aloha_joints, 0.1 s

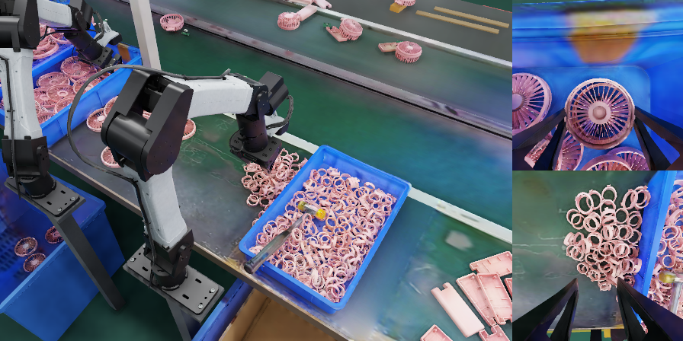R joints -2 91 61 -49 -1 -2, 315 -222 88, 20 0 -98, 0 -100 0, 55. L joints 32 125 90 -32 11 26, 443 446 34, 43 3 -90, 6 -100 -1, 90. Camera -215 -559 775, 55 36 -75, 55 -84 0
[0.552, 2.182, 1.571, -0.557, 0.197, 0.457, 0.91, -0.043, 1.589, 1.071, -0.856, -0.011, -0.038, 0.56]

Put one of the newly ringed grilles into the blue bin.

[0.552, 2.184, 1.574, -0.564, 0.197, 0.457, 1.00, -0.017, 1.596, 1.075, -0.839, 0.025, -0.024, 0.35]
